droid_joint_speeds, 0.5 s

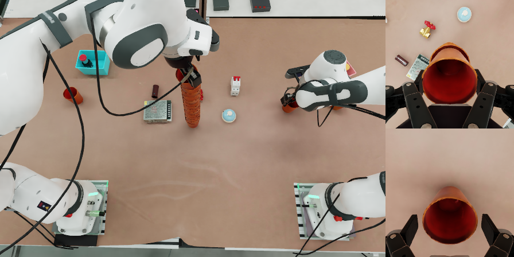R joints 7 7 6 -148 -3 155 2, 430 -426 66, 1 0 -100, 22 -97 0, 88. L joints -24 -5 -27 -103 -3 108 2, 344 57 442, 9 -14 -99, -81 -58 1, 67. Camera -39 29 1061, 32 2 -95, 1 -100 -1

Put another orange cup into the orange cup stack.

[0.00, 0.00, 0.00, 0.01, 0.01, -0.03, 0.01, 0.00, -0.02, 0.22, -0.05, 0.23, 0.12, -0.22, -0.08, 0.69]
